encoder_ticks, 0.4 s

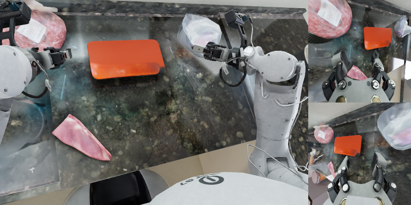R joints -70 -63 96 -115 -39 13 79, 488 -245 178, 65 40 -64, 14 -90 -42, 70. L joints 62 -54 -75 -112 28 28 -71, 489 196 174, 55 -40 -73, -10 -90 42, 68. Camera 176 172 710, 26 -36 -90, -23 -92 30
1252,1328,3136,745,1603,2195,2951,70,2750,1438,1191,779,2368,2367,1242,68

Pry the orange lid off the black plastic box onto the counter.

1341,1358,3036,849,1664,2286,2970,49,2693,1378,1258,867,2326,2415,1266,45
